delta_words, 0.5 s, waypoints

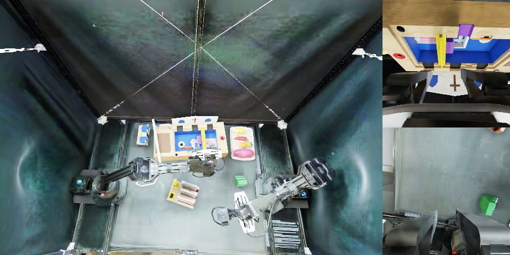R 243 990 56, 1 100 1, -16 -1 99, 24. L 100 1086 403, -7 74 67, -99 0 -10, 46. Camera 1249, 2 90 43, 100 -3 0

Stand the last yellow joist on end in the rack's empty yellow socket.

R near 1 tipaway 0 open 1 L right 10 down 37 away 12 tipaway 2 cw 1 open 1
